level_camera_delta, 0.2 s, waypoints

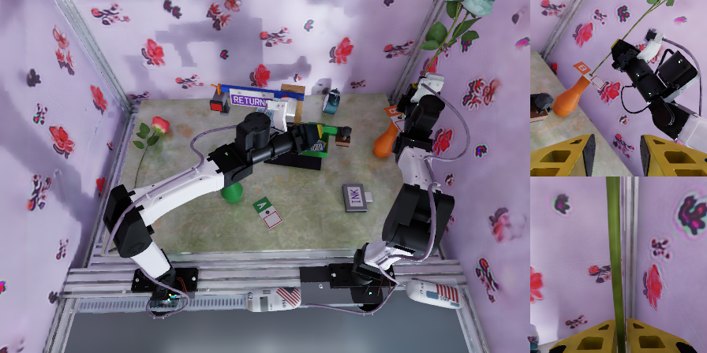R 438 607 661, 30 -1 96, 96 -2 -30, 4. L 114 574 480, 88 9 47, 41 -65 -64, 30. Camera 942, -2 86 51, 100 2 0

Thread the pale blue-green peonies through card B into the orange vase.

R501517503500500499496 L457493497504493508499
